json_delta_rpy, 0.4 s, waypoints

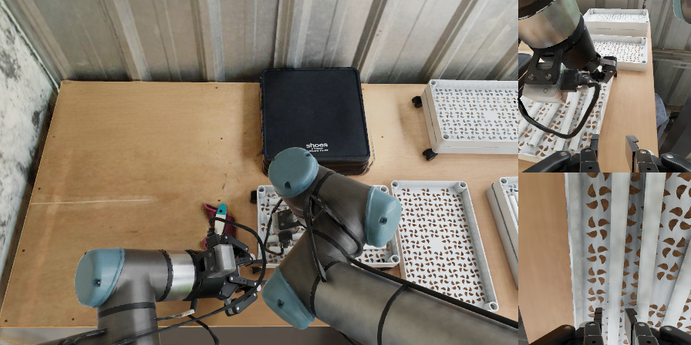R 375 -142 54, -9 -41 -91, 99 1 -10, 27. L 304 27 124, 15 -72 -67, -99 -16 -5, 32. Camera 120 52 878, 46 -3 -89, -3 -100 2

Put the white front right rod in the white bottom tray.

{"right": {"position": {"x": -0.9, "y": -1.1, "z": 29.9}}, "left": {"position": {"x": -1.9, "y": 18.0, "z": 19.8}, "rotation": {"roll": -1.8, "pitch": -0.4, "yaw": 0.2}, "grip": 0.96}}
